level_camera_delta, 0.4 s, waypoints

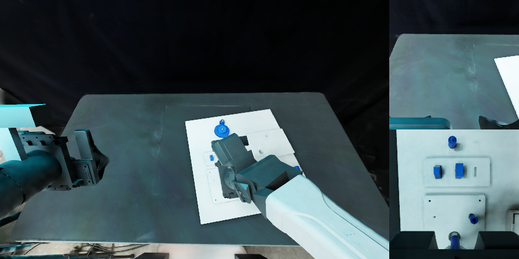R 97 498 77, -4 96 28, 99 -1 15, 13. L -243 319 109, -1 67 75, 100 1 1, 74. Camera 552, -2 86 51, 100 2 0

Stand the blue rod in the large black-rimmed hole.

R499503502500500500487 L500500500500500500500
